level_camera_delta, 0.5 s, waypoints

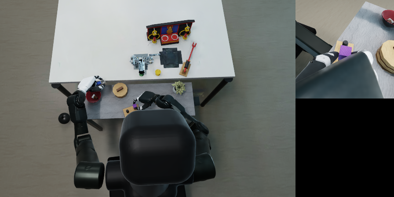R -78 1185 323, -75 58 -33, -48 -12 87, 21, tips -32 64 206, -24 102 200, -28 70 135, -50 80 129, -71 91 124. L -263 1106 450, 65 64 40, -43 -12 89, 25, tips 13 61 214, 7 107 209, 19 64 148, 41 72 143, 64 83 142. Camera 1188, 0 95 30, 100 0 0

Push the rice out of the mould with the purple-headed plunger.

R501481502500500501479 L500500500500500500475t500500500i500500500
